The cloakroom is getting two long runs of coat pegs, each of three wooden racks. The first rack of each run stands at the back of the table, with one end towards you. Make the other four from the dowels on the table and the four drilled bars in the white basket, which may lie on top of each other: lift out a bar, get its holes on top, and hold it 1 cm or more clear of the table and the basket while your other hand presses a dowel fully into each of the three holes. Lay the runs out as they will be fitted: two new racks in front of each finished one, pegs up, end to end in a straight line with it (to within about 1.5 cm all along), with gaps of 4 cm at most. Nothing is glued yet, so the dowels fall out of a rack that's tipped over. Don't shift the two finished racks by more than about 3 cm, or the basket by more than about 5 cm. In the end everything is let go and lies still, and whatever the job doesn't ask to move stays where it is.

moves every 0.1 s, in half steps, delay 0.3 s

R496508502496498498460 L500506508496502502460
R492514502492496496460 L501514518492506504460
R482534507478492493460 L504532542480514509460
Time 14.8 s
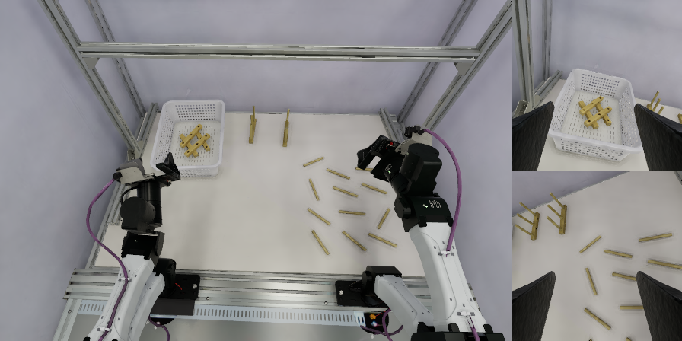C556 R582655371502532595593533487085 L426653373485473595597480510084

R472550511467486489482 L509542560472524511486
R474536509474486491486 L512522547480522509490
R474528509475486487495 L522508551482530511500
R474528507473484487500 L527500555485534513500
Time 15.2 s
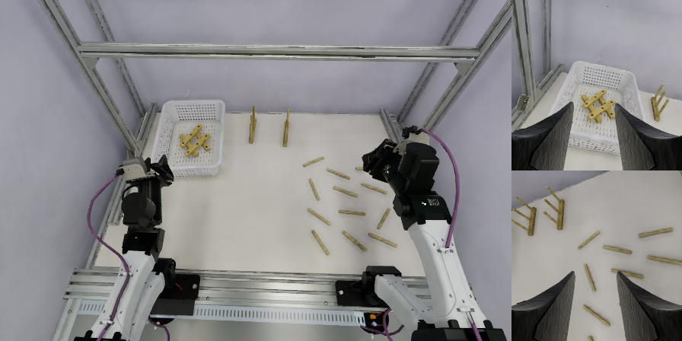C556 R580659371500538592594532486038 L425659376486481597598483511038

R474514509481484487500 L522486549490530510500
R475526513475484487500 L517502557485530515500
R474536509471484485500 L521512559481532517500
R476524509475486487500 L516494549489528517500
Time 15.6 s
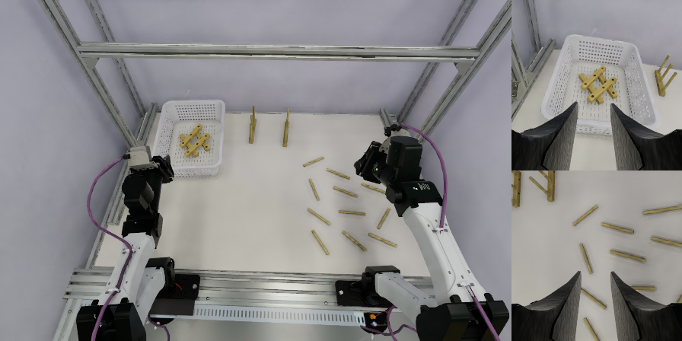C556 R575668373495555583596526489029 L426668386497500600599487503032

R474528511473484485500 L515498557487530517500
R474534509471482485500 L515510559483532517500
R478524509475484487500 L512506553485528515500
R476532509471484485500 L513514557481528517500
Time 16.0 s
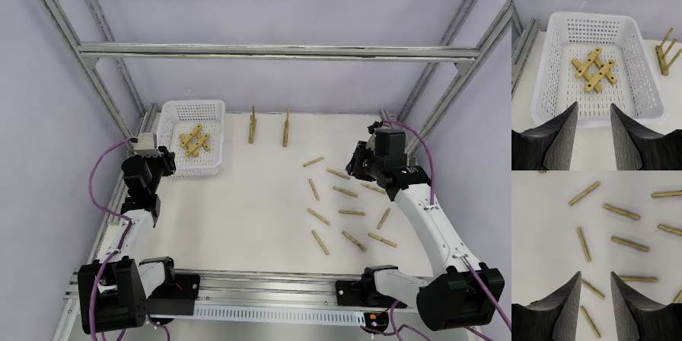C556 R571676375492568573597521491029 L427675394508514599599491493032

R474536507469482485500 L513518557479530517500
R476526509475484487500 L508510554485526515500
R474534509471482487500 L509522558481528515500
R474540505469482485500 L509530556477530515500
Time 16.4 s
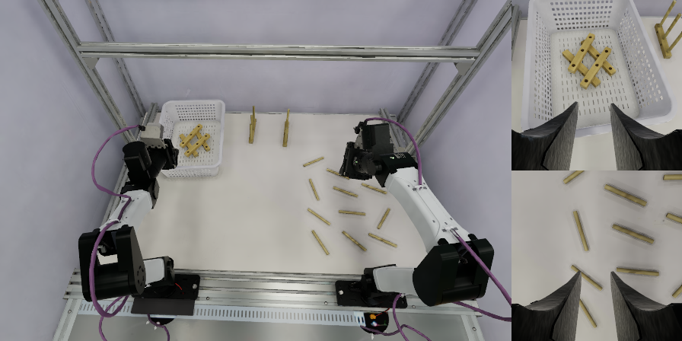C556 R568682376491578562599516495029 L428681402517527595599494484032

R476528507473484487500 L506518550481528515500
R472536507469482487500 L507522556479530515500
R474542505465480486500 L508530552475530515500
R480528505473482487500 L508520544480526511500
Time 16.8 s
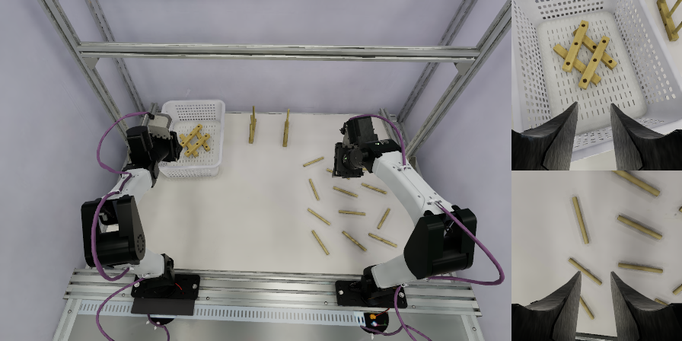C556 R564689378491587548599511500029 L429687411525541588596497474032

R474538503467480487500 L510524540480526511500
R474542497463480486500 L515522525480526509500
R478528501471482489500 L515506525486522507500
R478532499471482489500 L513500519492518504500
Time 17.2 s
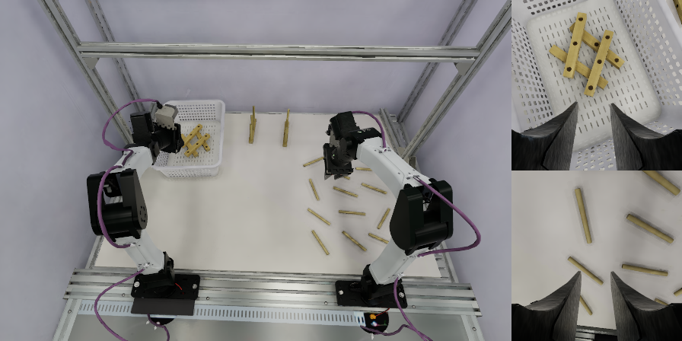C556 R560698380492595532600506506029 L428695420531555578593498464032

R483528487471484489500 L514496507496516502500
R482520495474484491500 L516490507498514502500
R482518495478486493500 L517486511502514500500
R487516489478486493500 L517482511504512500500
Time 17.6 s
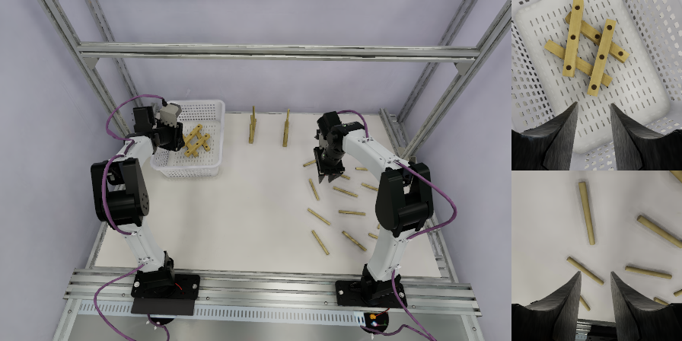C556 R557704381495598518599503512029 L428698423532562571592498460032

R489510486480488493500 L516480509504510498500
R490506490482488495500 L516478509506510498500
R490508490482488495500 L515476511506510498500
R491506488484490495500 L515476511506510498500
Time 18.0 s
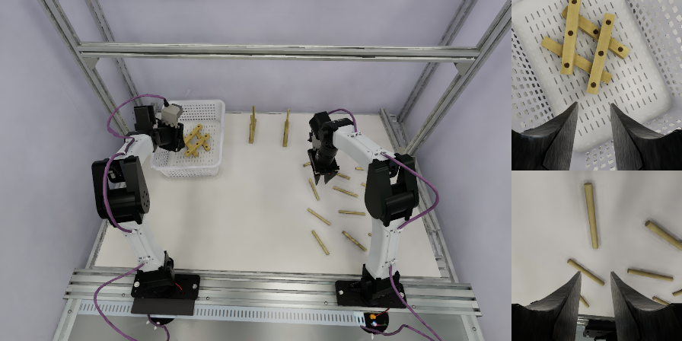C556 R554708383497600509599501516029 L428700423533564569591498458032

R491506488484490495500 L514478509506508498500
R491504488486490495500 L510488506504506498500
R493500488488490497500 L506498500
R495496488490492496500
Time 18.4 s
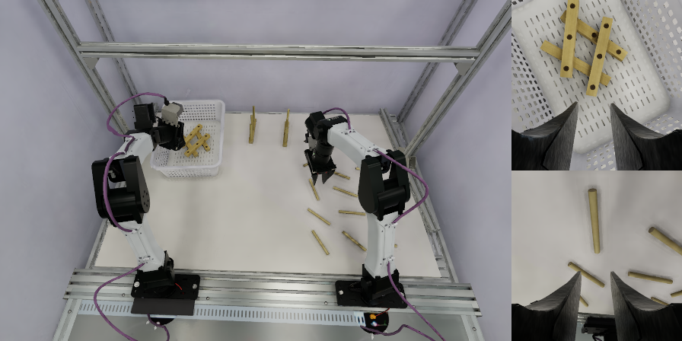C556 R553711384499600504598501518029 L429697425535562570590499456032

R497494486492494496500
R497492488494494498500
R498494490494494498500
R497494488494494498500
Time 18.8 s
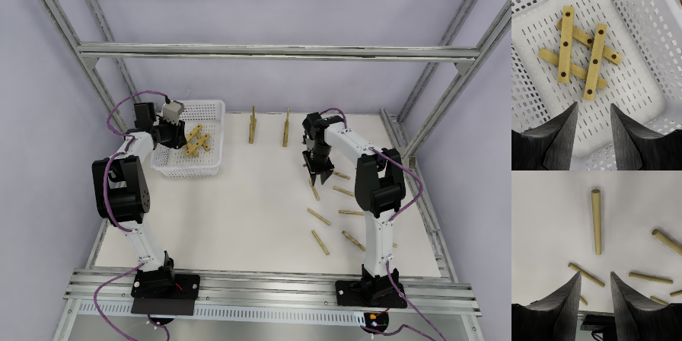C556 R553711384500600502598500519029 L430697425537561570589498454032

R498494490494494498500
R498496492496496498500
R500500496
hold
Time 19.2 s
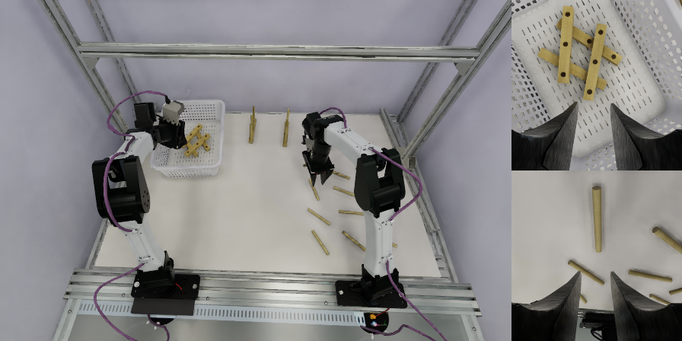C556 R552711383500600500598500521029 L430697425537561570589498454032

hold
hold
hold
hold
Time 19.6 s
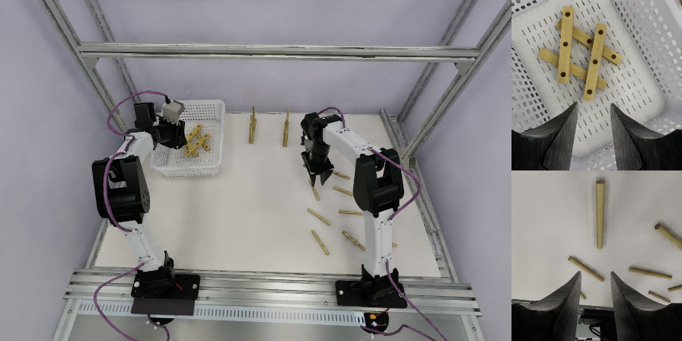C556 R552711382501600498597500522029 L430697425537561570589498454032

L500512504
L498524510498500502500
L499546518
L497556524498498502500
L495550528
L497538524502498504500
L497528520506498504500
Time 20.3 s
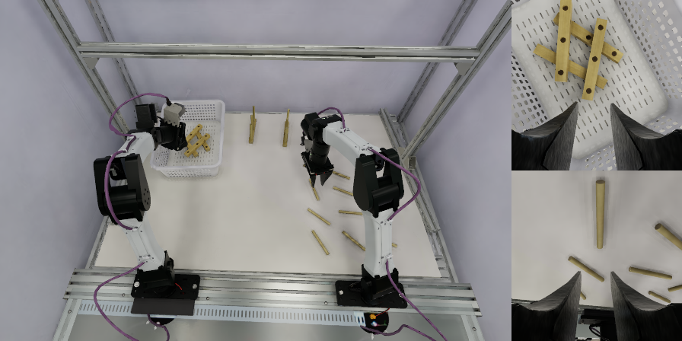C556 R552711382501600498597500522029 L430703425538564567589496454032

L499522518506498504500
L497520516506498504500
L498524510
L498524506
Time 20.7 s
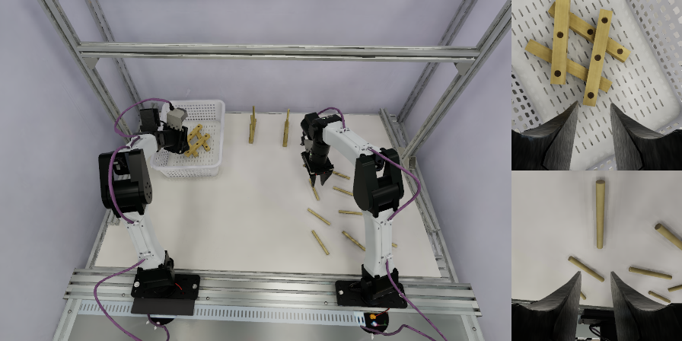C556 R552711382501600498597500522029 L430708427538564567589496454032

L498526502
L498528500
L498530498
L498528496
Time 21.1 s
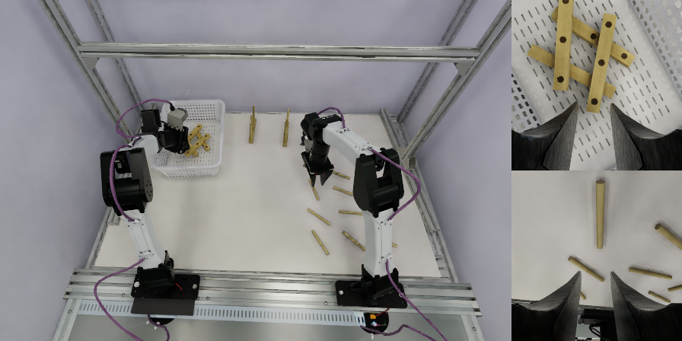C556 R552711382501600498597500522029 L430710429538563568589497454032

L500522496
L498518496
L498514498
L500516496
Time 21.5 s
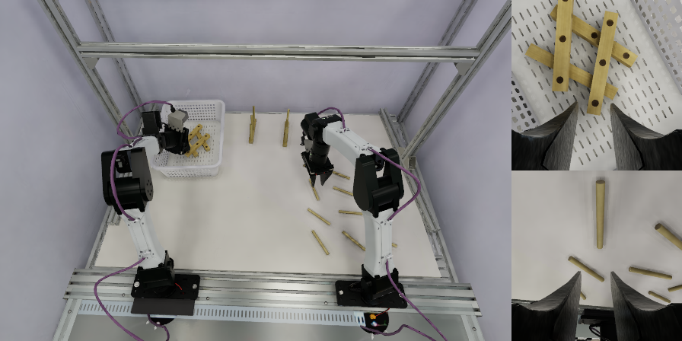C556 R552711382501600498597500522029 L430712429538563568589497454032

L500516496
L500514496
L498508498
hold
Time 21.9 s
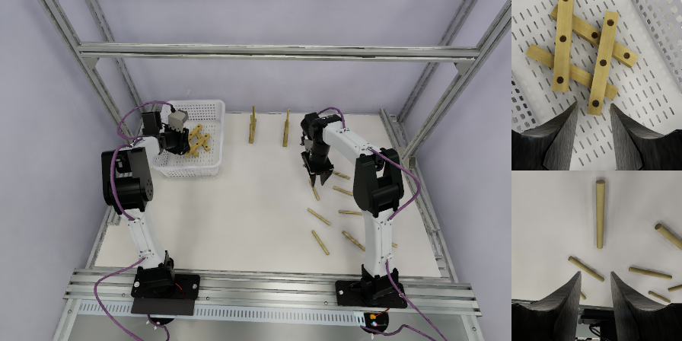C556 R552711382501600498597500522029 L430712429537563568589497454032

hold
hold
hold
R502520504 L500510500
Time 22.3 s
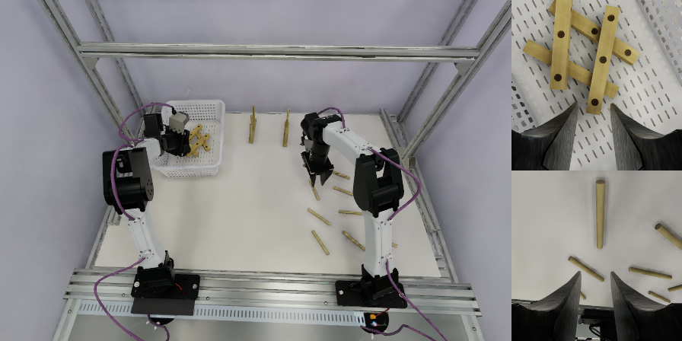C556 R552711382501600498597500522029 L430713429536564568589498454032

R504540508 L500518500
R506558510 L500524500
R506566506 L500526500
R510566500 L500518500
R510556498 L500512502
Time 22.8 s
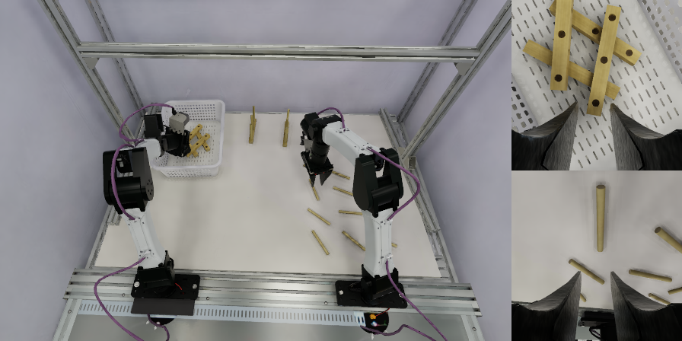C556 R552712383500600500597500522029 L430715429536564568589498455032

R510544498498496500500 L500506504
R508538496 L500506504
R508536492 L500508502
R510536490494496498500 L500510502
